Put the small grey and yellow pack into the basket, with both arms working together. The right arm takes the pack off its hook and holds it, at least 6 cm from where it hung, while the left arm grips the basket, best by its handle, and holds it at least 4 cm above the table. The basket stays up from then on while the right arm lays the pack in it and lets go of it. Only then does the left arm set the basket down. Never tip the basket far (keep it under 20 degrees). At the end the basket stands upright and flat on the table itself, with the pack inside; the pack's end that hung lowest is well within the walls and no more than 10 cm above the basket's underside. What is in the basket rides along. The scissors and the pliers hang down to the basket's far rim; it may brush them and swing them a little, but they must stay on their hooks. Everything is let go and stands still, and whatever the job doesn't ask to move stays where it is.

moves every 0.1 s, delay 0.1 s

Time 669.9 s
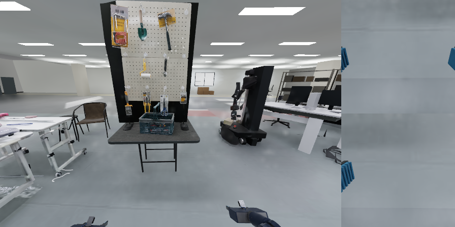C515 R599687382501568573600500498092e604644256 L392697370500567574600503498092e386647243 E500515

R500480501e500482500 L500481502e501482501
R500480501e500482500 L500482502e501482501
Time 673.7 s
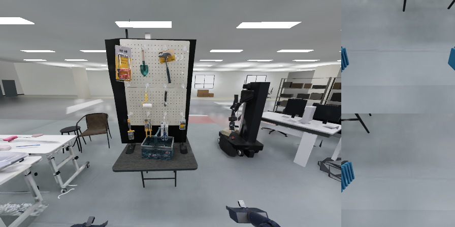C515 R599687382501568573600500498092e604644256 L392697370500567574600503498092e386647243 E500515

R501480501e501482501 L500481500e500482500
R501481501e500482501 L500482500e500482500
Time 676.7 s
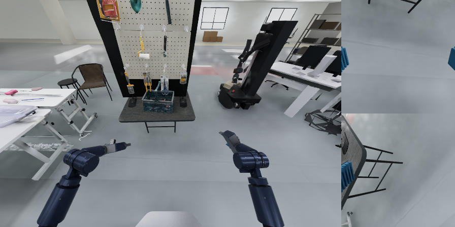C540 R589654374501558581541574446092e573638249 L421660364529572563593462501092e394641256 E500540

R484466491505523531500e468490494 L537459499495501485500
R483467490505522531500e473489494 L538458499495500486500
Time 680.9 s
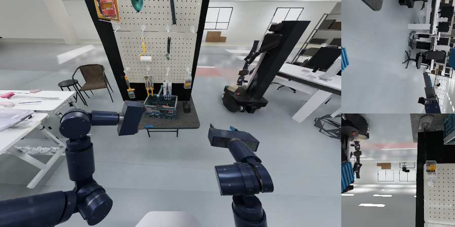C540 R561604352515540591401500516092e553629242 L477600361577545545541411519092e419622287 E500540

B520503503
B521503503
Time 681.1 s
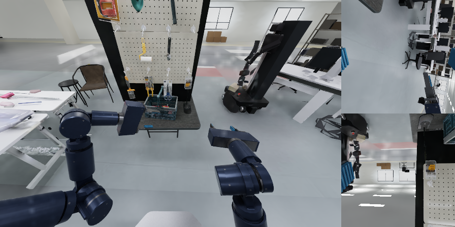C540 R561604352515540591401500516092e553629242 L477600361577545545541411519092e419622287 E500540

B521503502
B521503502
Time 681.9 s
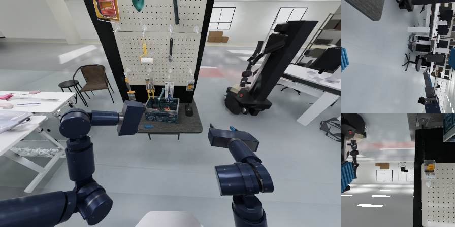C540 R561604352515540591401500516092e553629242 L477600361577545545541411519092e419622287 E500540

B520503503
B521502502
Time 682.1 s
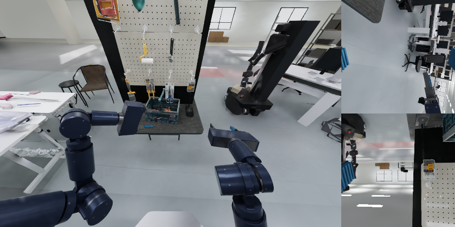C540 R561604352515540591401500516092e553629242 L477600361577545545541411519092e419622287 E500540

B521502503
B521502503
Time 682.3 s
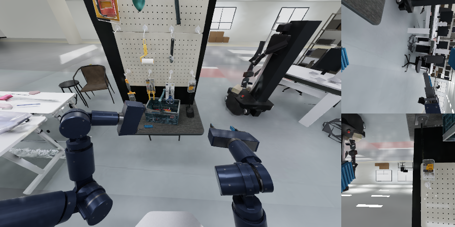C540 R561604352515540591401500516092e553629242 L477600361577545545541411519092e419622287 E500540

B521503503
B520503503
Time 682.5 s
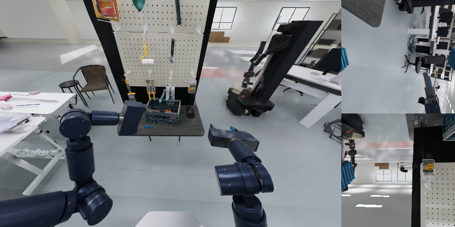C540 R561604352515540591401500516092e553629242 L477600361577545545541411519092e419622287 E500540

B520503503
B520503503
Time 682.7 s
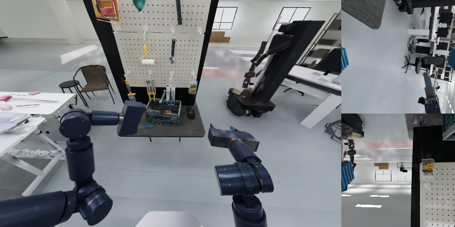C540 R561604352515540591401500516092e553629242 L477600361577545545541411519092e419622287 E500540

B520502502
B520502502
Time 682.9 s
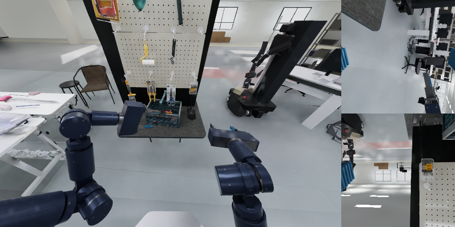C540 R561604352515540591401500516092e553629242 L477600361577545545541411519092e419622287 E500540

B521502503
B521503503
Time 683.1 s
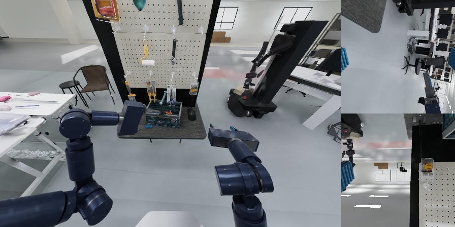C540 R561604352515540591401500516092e553629242 L477600361577545545541411519092e419622287 E500540

B521503503
B521503503
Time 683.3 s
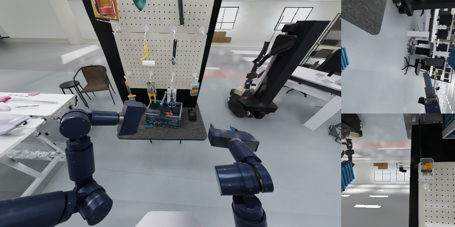C540 R561604352515540591401500516092e553629242 L477600361577545545541411519092e419622287 E500540

B520503503
B520503503
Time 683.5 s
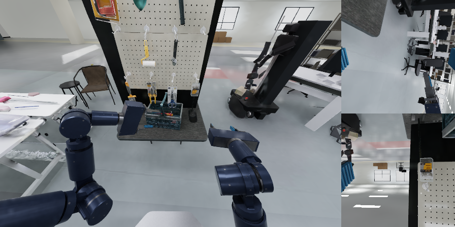C540 R561604352515540591401500516092e553629242 L477600361577545545541411519092e419622287 E500540

B520502503
B520502502
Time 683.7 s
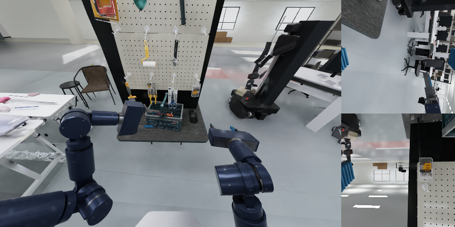C540 R561604352515540591401500516092e553629242 L477600361577545545541411519092e419622287 E500540

B520502502
B521503503
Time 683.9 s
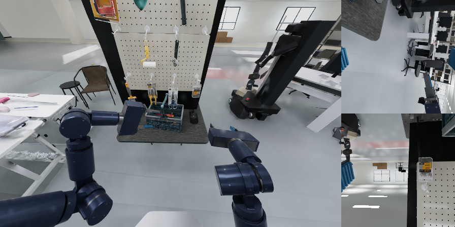C540 R561604352515540591401500516092e553629242 L477600361577545545541411519092e419622287 E500540

B521503503
B521503503
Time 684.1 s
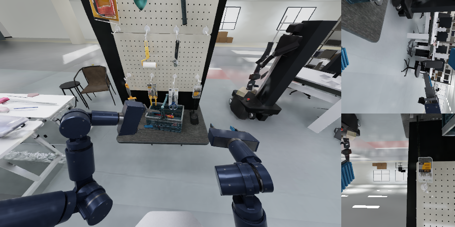C540 R561604352515540591401500516092e553629242 L477600361577545545541411519092e419622287 E500540

B521503503
B520502503
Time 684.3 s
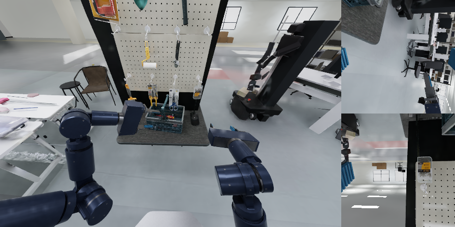C540 R561604352515540591401500516092e553629242 L477600361577545545541411519092e419622287 E500540

B520502503
B520502503
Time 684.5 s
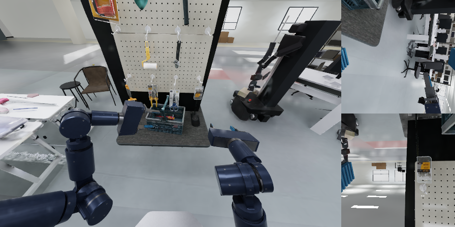C540 R561604352515540591401500516092e553629242 L477600361577545545541411519092e419622287 E500540

B520503502
B521503502
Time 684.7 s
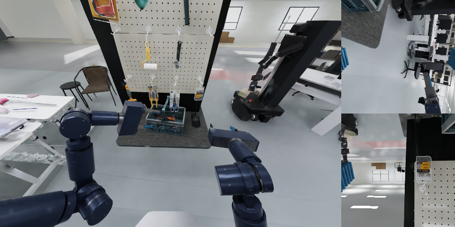C540 R561604352515540591401500516092e553629242 L477600361577545545541411519092e419622287 E500540

B521503503
B521503503
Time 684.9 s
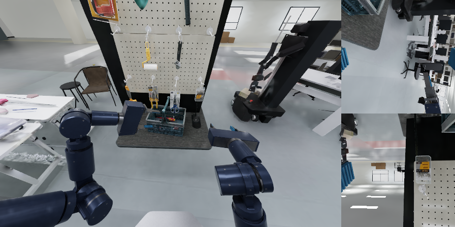C540 R561604352515540591401500516092e553629242 L477600361577545545541411519092e419622287 E500540

B521502503
B520502503
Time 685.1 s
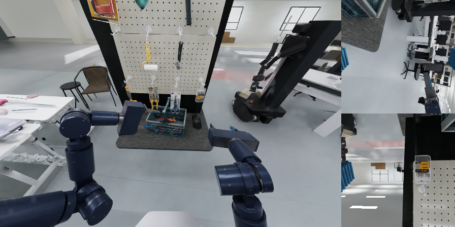C540 R561604352515540591401500516092e553629242 L477600361577545545541411519092e419622287 E500540

B520502503
B520503503
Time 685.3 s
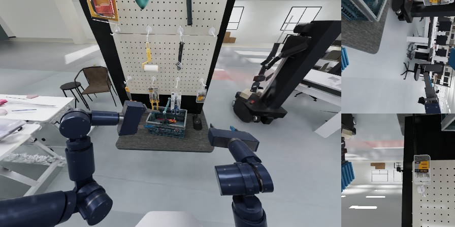C540 R561604352515540591401500516092e553629242 L477600361577545545541411519092e419622287 E500540

B520503502
B521503502
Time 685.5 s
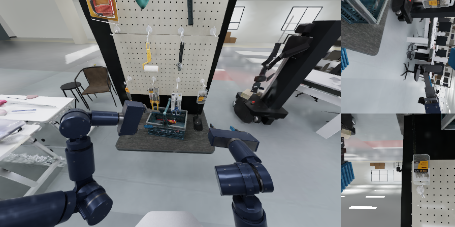C540 R561604352515540591401500516092e553629242 L477600361577545545541411519092e419622287 E500540

B521503503
B521502503
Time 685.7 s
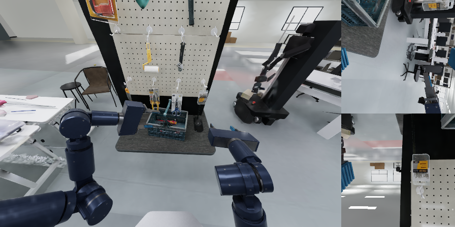C540 R561604352515540591401500516092e553629242 L477600361577545545541411519092e419622287 E500540

B520502503
B520502503
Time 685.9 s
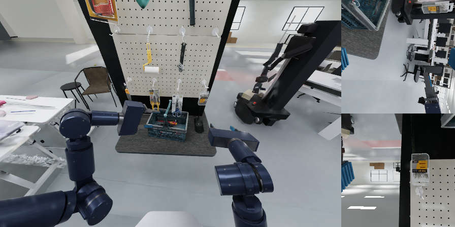C540 R561604352515540591401500516092e553629242 L477600361577545545541411519092e419622287 E500540

B520502503
B520503503
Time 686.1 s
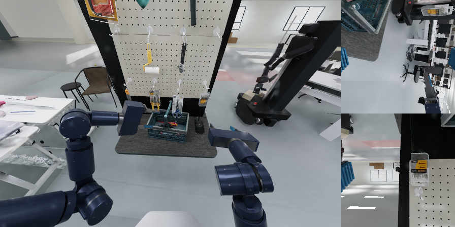C540 R561604352515540591401500516092e553629242 L477600361577545545541411519092e419622287 E500540

B521503502
B521503502
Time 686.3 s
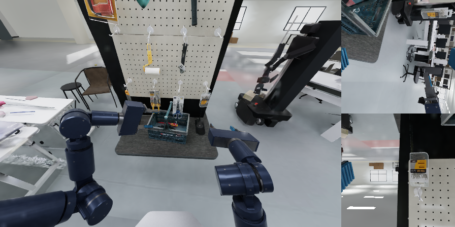C540 R561604352515540591401500516092e553629242 L477600361577545545541411519092e419622287 E500540

B521503503
B521502503
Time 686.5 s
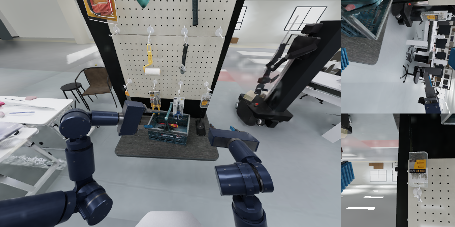C540 R561604352515540591401500516092e553629242 L477600361577545545541411519092e419622287 E500540

B520502503
B520502503
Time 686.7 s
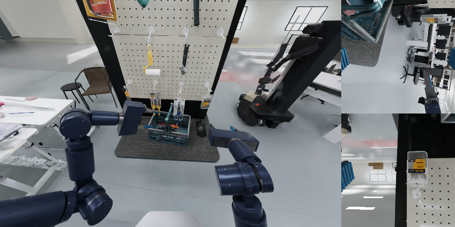C540 R561604352515540591401500516092e553629242 L477600361577545545541411519092e419622287 E500540

B520503503
B520503503
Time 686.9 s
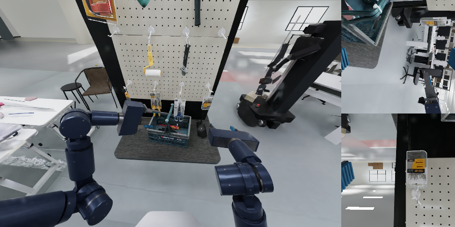C540 R561604352515540591401500516092e553629242 L477600361577545545541411519092e419622287 E500540

B521503503
B521502502
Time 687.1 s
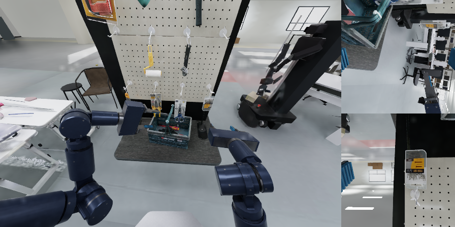C540 R561604352515540591401500516092e553629242 L477600361577545545541411519092e419622287 E500540

B521502502
B520502503
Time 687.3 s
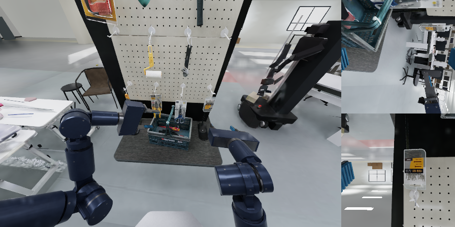C540 R561604352515540591401500516092e553629242 L477600361577545545541411519092e419622287 E500540

B520503503
B520503503
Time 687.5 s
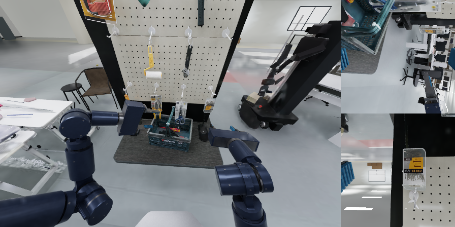C540 R561604352515540591401500516092e553629242 L477600361577545545541411519092e419622287 E500540

B520503503
B521503503
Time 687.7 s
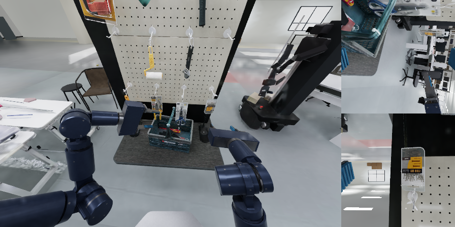C540 R561604352515540591401500516092e553629242 L477600361577545545541411519092e419622287 E500540

B521502503
B521502503
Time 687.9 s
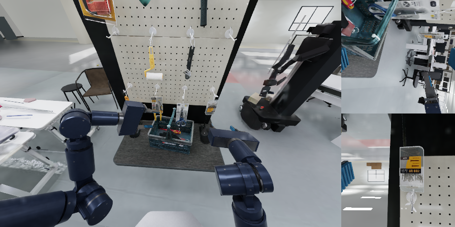C540 R561604352515540591401500516092e553629242 L477600361577545545541411519092e419622287 E500540

B521502503
B520502502
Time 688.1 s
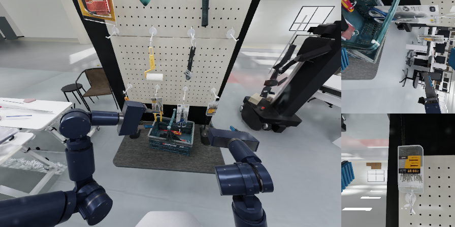C540 R561604352515540591401500516092e553629242 L477600361577545545541411519092e419622287 E500540

B520503502
B520503503
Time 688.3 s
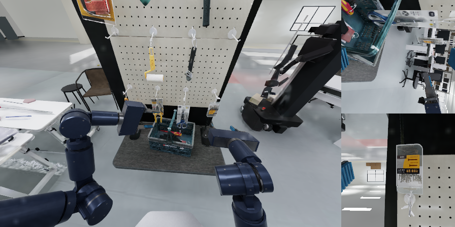C540 R561604352515540591401500516092e553629242 L477600361577545545541411519092e419622287 E500540

B520503503
B521503503
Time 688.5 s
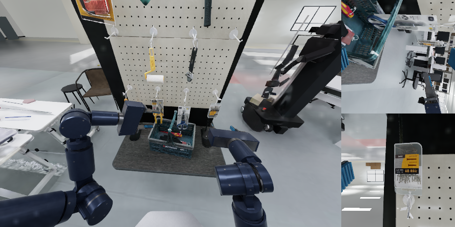C540 R561604352515540591401500516092e553629242 L477600361577545545541411519092e419622287 E500540

B521502503
B521502503
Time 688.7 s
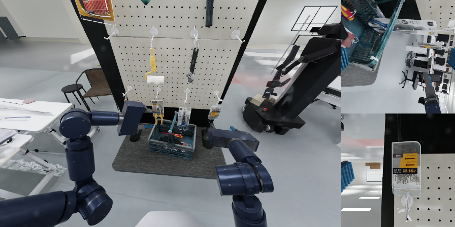C540 R561604352515540591401500516092e553629242 L477600361577545545541411519092e419622287 E500540

B521502503
B520502503
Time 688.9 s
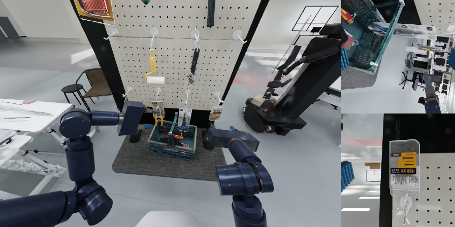C540 R561604352515540591401500516092e553629242 L477600361577545545541411519092e419622287 E500540

B520503502
B520503502
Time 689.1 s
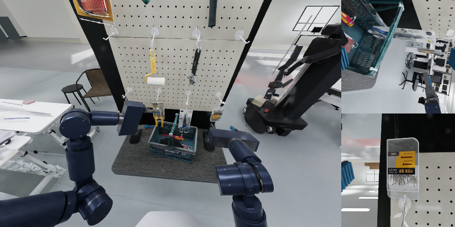C540 R561604352515540591401500516092e553629242 L477600361577545545541411519092e419622287 E500540

B515502502
B511502501
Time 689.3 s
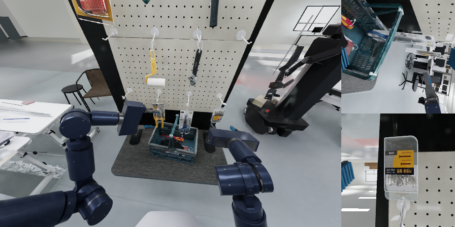C540 R561604352515540591401500516092e553629242 L477600361577545545541411519092e419622287 E500540

B506501501
hold
